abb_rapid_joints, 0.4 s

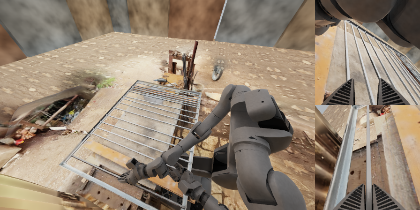R joints -51 23 -58 -64 53 -9 -52, 517 331 42, 70 34 -63, 7 -91 -41, 11. L joints 138 74 27 -132 -52 -52 16, 253 141 122, 87 -41 -28, -18 -79 59, 43. Camera 213 403 901, 30 -66 -69, -91 -41 0
T_ROB_R: MoveAbsJ [-51.2,22.5,-57.5,-63.5,53.1,-9.1,-51.7], vmax, fine, tool0;
T_ROB_R: g_MoveTo 11.4;
T_ROB_L: MoveAbsJ [138.1,74.3,27.0,-131.9,-52.2,-52.4,15.6], vmax, fine, tool0;
T_ROB_L: g_MoveTo 42.9;

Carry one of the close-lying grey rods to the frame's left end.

T_ROB_R: MoveAbsJ [-51.1,22.5,-57.5,-63.2,53.3,-9.1,-51.7], vmax, fine, tool0;
T_ROB_R: g_MoveTo 0.0;
T_ROB_L: g_MoveTo 43.0;
